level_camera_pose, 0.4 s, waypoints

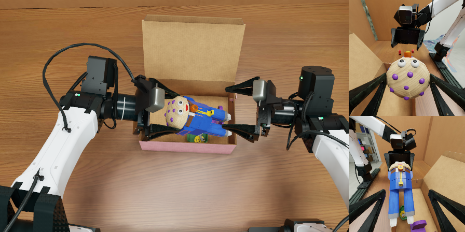R 125 665 269, -98 16 14, 14 -2 99, 83. L 3 674 259, 96 27 -1, -1 -3 -100, 77. Camera 902, 0 94 35, 100 0 0
R531666317402516514514498599083 L501669315596527499499497400077

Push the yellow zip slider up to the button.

R531668315402513512513509599083 L501669315596527499500497400036
